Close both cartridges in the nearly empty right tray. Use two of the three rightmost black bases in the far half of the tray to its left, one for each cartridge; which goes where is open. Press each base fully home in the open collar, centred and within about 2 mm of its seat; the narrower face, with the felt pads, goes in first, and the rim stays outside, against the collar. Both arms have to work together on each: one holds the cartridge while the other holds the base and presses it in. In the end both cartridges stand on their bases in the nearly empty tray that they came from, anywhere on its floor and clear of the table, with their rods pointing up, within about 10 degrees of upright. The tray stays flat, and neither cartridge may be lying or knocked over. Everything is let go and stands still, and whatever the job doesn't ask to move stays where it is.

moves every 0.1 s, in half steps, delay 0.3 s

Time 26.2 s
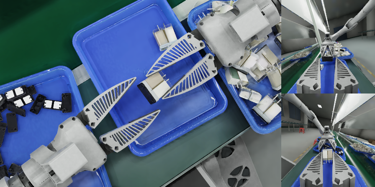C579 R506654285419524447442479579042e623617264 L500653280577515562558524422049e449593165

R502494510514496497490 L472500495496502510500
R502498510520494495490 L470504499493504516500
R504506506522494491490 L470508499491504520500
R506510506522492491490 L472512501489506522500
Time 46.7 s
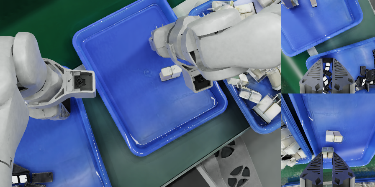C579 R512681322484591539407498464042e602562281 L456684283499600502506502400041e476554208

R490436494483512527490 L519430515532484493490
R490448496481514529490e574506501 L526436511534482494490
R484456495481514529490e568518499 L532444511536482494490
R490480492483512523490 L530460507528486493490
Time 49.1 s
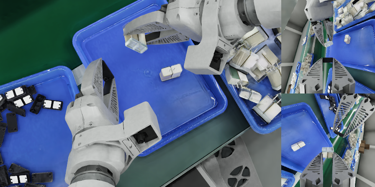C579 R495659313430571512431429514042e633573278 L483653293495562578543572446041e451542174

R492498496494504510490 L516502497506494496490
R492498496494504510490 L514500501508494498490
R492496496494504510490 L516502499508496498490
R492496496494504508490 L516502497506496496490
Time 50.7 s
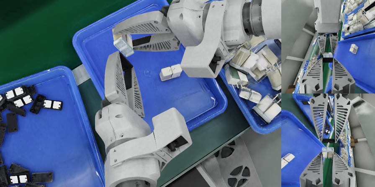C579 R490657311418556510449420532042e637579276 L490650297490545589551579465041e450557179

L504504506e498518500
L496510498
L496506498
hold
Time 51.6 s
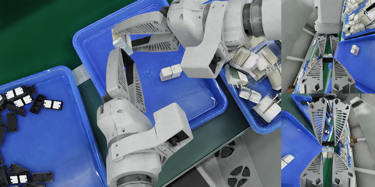C579 R490657311418556510450420532042e637579276 L490651299490545589551579466041e450559179

L504504508
L504506508
L506502506498500498490
L506502508
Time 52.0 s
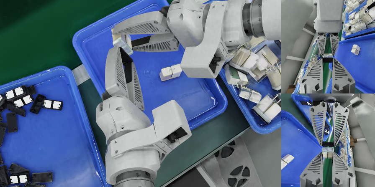C579 R490657311418556510450420532042e637579276 L490652300489545588551579466041e450559180

L504506508e500508500
L502506506e498510498
L500508498
L498504498
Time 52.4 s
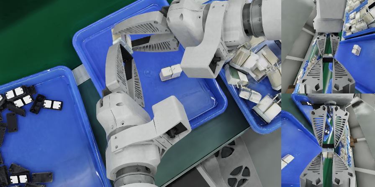C579 R490657311418556510450420532042e637579276 L491651302490546588551579465041e451560181

L500502504
L500502506
L502504508
L500506508
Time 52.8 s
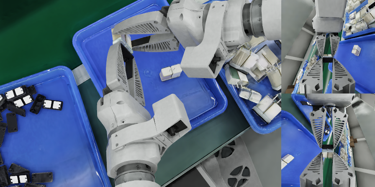C579 R490657311418556510450420532042e637579276 L490653302490546588551578465041e451561181

L500506508
L500506508
L498506508
R500500496 L498508508
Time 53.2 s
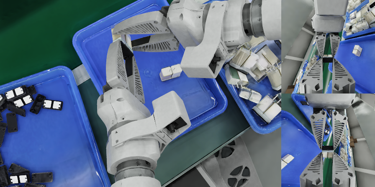C579 R490657311418556511450420532042e637579276 L491653304490546588551578465041e451561182

R498498492 L498508508
R496498490 L500500500
R497498486 L500500500
R497498486
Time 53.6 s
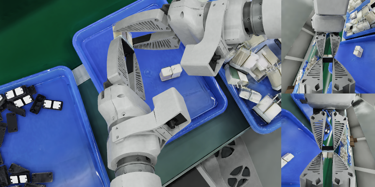C579 R491657313418556512450420532042e637579276 L491653305490546588551579465041e452562183

R497498486
R495498486
R495498486
R495498486
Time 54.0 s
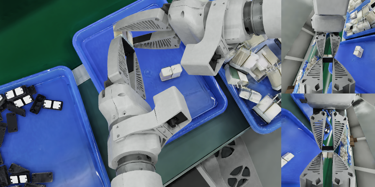C579 R491657313418556512450420533042e637579276 L491653305490546588551579465041e452562183

R497498486
R497498486
R495498486 L496504500500500500520
R495498486 L492506502500500498520
R495498486 L492506502500500498519
R497498486 L488498503500498500506
R497500484 L488498503
R497500484 L488498503500498502460
R497500484 L488496503500498502460
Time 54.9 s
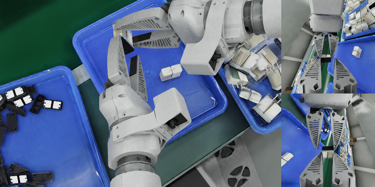C579 R490657313418556512450420532042e637579276 L492655305492547588552578464057e452562183

R495496484 L492504500498498502460
R495496484 L492504498500498502461
R495496484 L492504498500498500461
R495498484 L494504498
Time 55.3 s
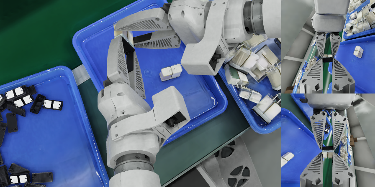C579 R491657313418556512450420533042e637579276 L491654305491546588551578465040e452562183

R495498484 L494504498
R495498484 L494504498
R495498484 L494504498
R495498484 L494504498
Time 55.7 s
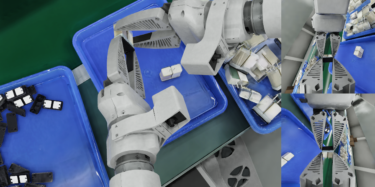C579 R491657313418556512450420533042e637579276 L491654305491546589552578465040e452562183

R495498484 L494504498
R495498484 L494504498
R495498484 L494504498
R495498484 L494502494
R495498484 L494500490
R497498486 L494500490
R497498488 L494500494498500502514
R498498492 L496502498498500502514
R498500494 L496502498498500500513
R498500492 L494498500500498500505
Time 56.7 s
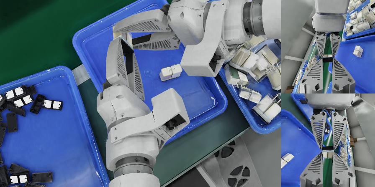C579 R490657312418556511450420532042e637579276 L491654304491546588551578465044e451562182

R498500492 L494496502
R498500492 L494496502
hold
L500498494
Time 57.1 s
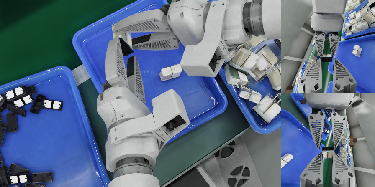C579 R490656311418556510450420532042e637579276 L490653304490546588551578465051e451562182

L502496492
L504492490
L505492488
L502494492500500498473
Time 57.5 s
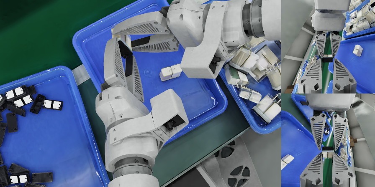C579 R490657311418556510450420532042e637579276 L490653303490546588552578465051e451561182

L502498496500500498473
L502498498500500500488
L506500498
L506500500
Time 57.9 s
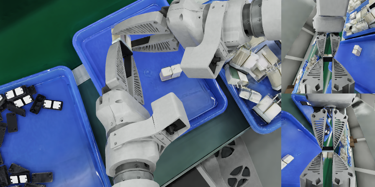C579 R490656311418556510450420532042e637579276 L490652302490546588552578465022e451561181

L504500500
hold
L502500502
L502502504
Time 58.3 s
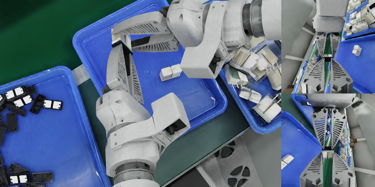C579 R490656311418556510450420532042e637579276 L490652302490546588552578465023e451561181

L500502506
L498504508
L500504508
L500504508
L498506508
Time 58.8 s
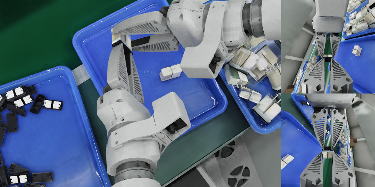C579 R490657311418556511450420532042e637579276 L490653303490546588552578465023e451561181

R500500494 L498506508
R498500492 L498504506
R498498490 L496504504
R496498490 L496504502
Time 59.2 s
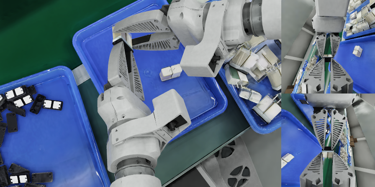C579 R490657312418556512450420532042e637579276 L491653304490546588552578465023e451561182

R496498490 L496504502
R496498490 L496504502
R496498490 L496504502
R497498488 L496504502
R497498488 L496504502
R497498488 L496500494
R497498488 L497496488
R496498490 L496496490500500500534
R498498494 L496498496500500500534
L496498500500500500519
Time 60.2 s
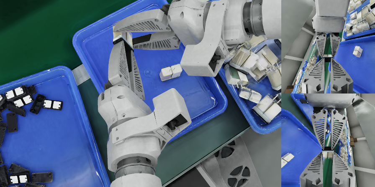C579 R490657312418556511450420532042e637579276 L491653303490546588552578465023e451561182

hold
hold
hold
hold
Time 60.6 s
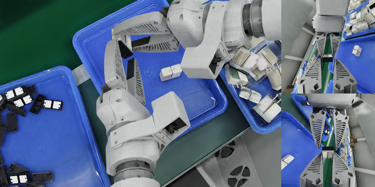C579 R490656311418556510450420532041e637579276 L490653303490546588552578465056e451561181

L502500506
L502502510
L499506514
L499506514
L500504508500500500460
L500502504500500500460
L500502502500500500460
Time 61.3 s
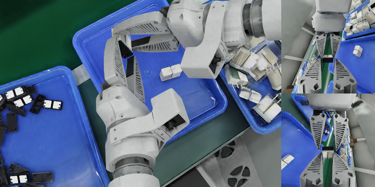C579 R490656311418556510450420532041e637579276 L490654305490546588552578465050e451561182

L500502502500500500460
L500502502500500500460
R500502500500500500520
R500500500500500500520
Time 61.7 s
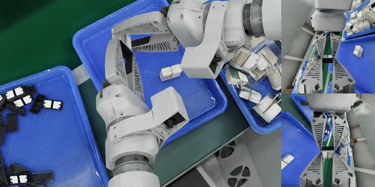C579 R490656311418556510450420532041e637579276 L490654305490547588552578465044e451561182

R500500500500500500519
R500500500500500500505
hold
hold
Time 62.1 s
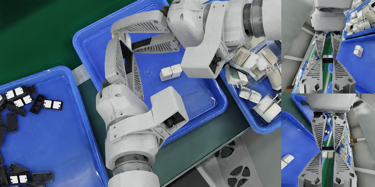C579 R490657311418556510450420532059e637579276 L490654305490547588552578465044e451562182

hold
R502498498498496502500 L502498498504506496490
R504498496494494502500 L504496496508512494490
R508496496490490504500 L498496492512520491490
R508490494488486505500 L500488492517528487490
R510488494486484507500 L492488492519528485490
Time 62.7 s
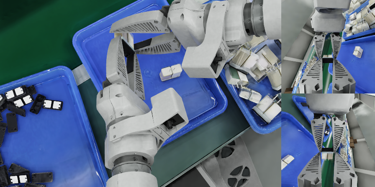C579 R490656310417555507449420532059e637580276 L491654305495544589552578464044e450562179

R510488492486484507500 L492488492521528485490
R510490490486484507500 L495496488519528485490
R508488490486484507500 L497500486517528485490
R509490488486484507500 L499500488517530485490
